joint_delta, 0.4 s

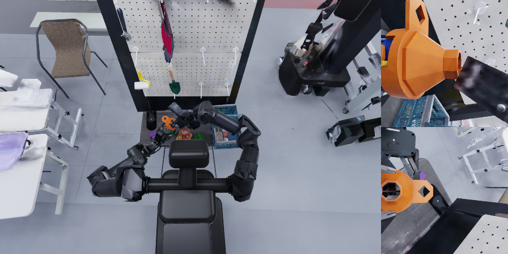R joints -63 -21 60 -105 -97 66 -40, 438 91 353, 37 53 -76, 82 -57 1, 50. L joints -7 53 -47 -110 26 -4 14, 457 125 247, 84 -52 -16, -54 -80 -26, 62. Camera -184 -17 1480, 46 1 -89, 0 -100 0

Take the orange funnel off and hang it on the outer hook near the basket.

R503511511515527492519496 L500500500500500500500459
